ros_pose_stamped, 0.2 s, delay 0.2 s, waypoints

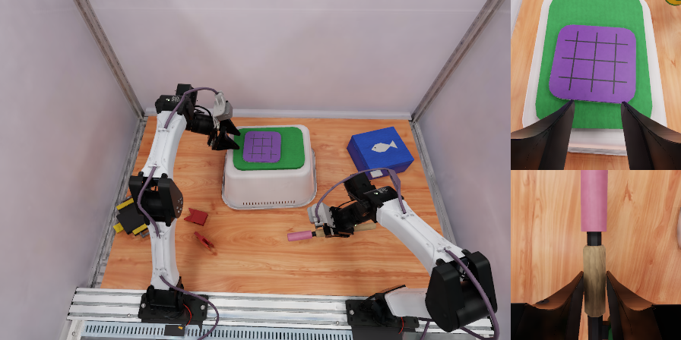R 216 -152 91, -8 60 -80, 99 15 1, 22. L 458 133 231, 3 -93 -36, -100 -3 -1, 48. Camera -89 48 970, 51 3 -86, 3 -100 -1
right_pose: {position: {x: 0.2157, y: -0.1522, z: 0.0907}, orientation: {x: -0.615, y: -0.721, z: -0.212, w: 0.237}}
right_gripper: {position: 0.0218}
left_pose: {position: {x: 0.4583, y: 0.1334, z: 0.2312}, orientation: {x: 0.590, y: -0.577, z: 0.408, w: 0.389}}
left_gripper: {position: 0.0482}

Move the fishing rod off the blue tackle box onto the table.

right_pose: {position: {x: 0.1566, y: -0.0847, z: 0.0761}, orientation: {x: -0.537, y: -0.774, z: -0.187, w: 0.278}}
right_gripper: {position: 0.0000}
left_pose: {position: {x: 0.4591, y: 0.1335, z: 0.2280}, orientation: {x: 0.592, y: -0.576, z: 0.406, w: 0.392}}
left_gripper: {position: 0.0471}
